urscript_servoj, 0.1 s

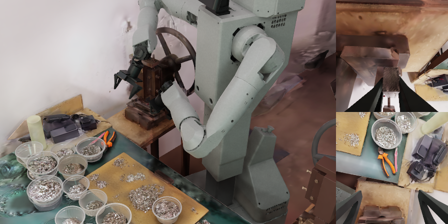R joints -72 -78 93 138 -100 -46 -50, 437 -240 268, 54 4 -84, 50 -82 28, 87. L joints 48 12 -99 -108 -94 -43 49, 273 -269 92, 21 -49 -85, 92 40 0, 21. Camera 975 1365 1317, -36 -74 -57, -90 43 0
servoj([-1.2504, -1.3691, 1.6187, 2.4107, -1.7524, -0.8080, -0.8800]) # right
rq_move(8) # right
servoj([0.8419, 0.2052, -1.7269, -1.8860, -1.6463, -0.7496, 0.8597]) # left
rq_move(195) # left

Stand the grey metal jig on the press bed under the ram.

servoj([-1.2467, -1.3681, 1.6218, 2.4120, -1.7485, -0.8037, -0.8822]) # right
rq_move(6) # right
servoj([0.8455, 0.2027, -1.7281, -1.8846, -1.6447, -0.7443, 0.8590]) # left
rq_move(131) # left
